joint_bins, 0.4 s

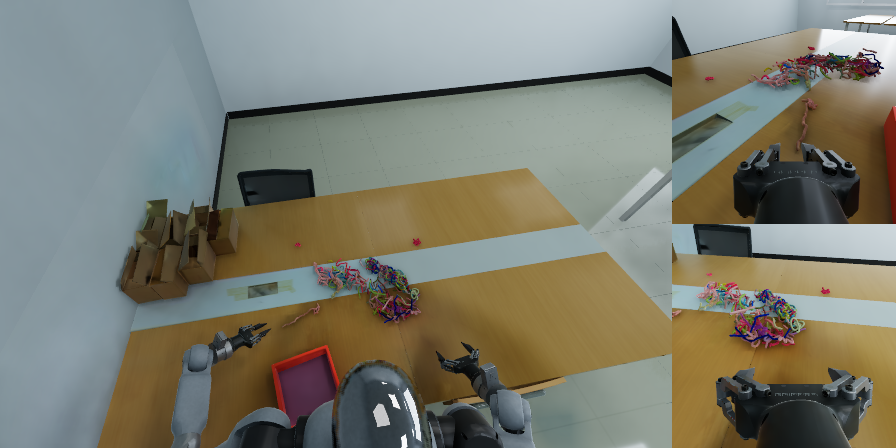R joints -121 73 72 134 19 -32 -38, 297 -353 173, 78 19 -59, 26 -97 2, 102. L joints 88 -43 -46 -83 -24 3 60, 437 363 72, 58 -65 -49, -74 -67 1, 31. Camera -49 49 1308, 65 0 -76, -3 -100 -3

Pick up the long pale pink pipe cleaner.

128 128 128 128 128 128 128 255 113 127 143 143 132 114 136 74
